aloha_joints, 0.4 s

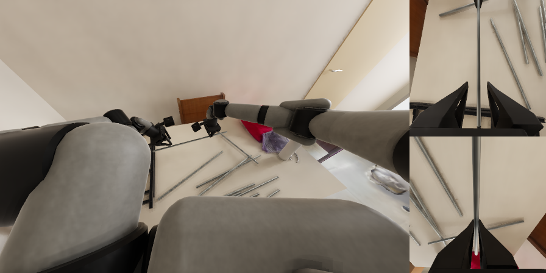R joints -59 10 -69 -75 -19 33 -75, 543 25 115, -1 1 -100, 93 37 0, 8. L joints -22 87 -30 -124 33 22 -44, 458 244 152, 21 -50 -84, -93 -37 -1, 37. Torso joints 685. Base. Camera 68 61 599, 69 0 -72, 2 -100 2
[-0.378, 1.512, -0.531, -2.160, 0.584, 0.390, -0.776, 0.42, -1.037, 0.182, -1.201, -1.313, -0.331, 0.577, -1.303, 0.09, 0.685, 0.000, 0.000, 0.000]

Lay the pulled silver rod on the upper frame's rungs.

[-0.342, 1.395, -0.543, -2.135, 0.500, 0.435, -0.758, 0.38, -1.037, 0.181, -1.201, -1.313, -0.331, 0.577, -1.303, 0.00, 0.685, 0.000, 0.000, 0.000]
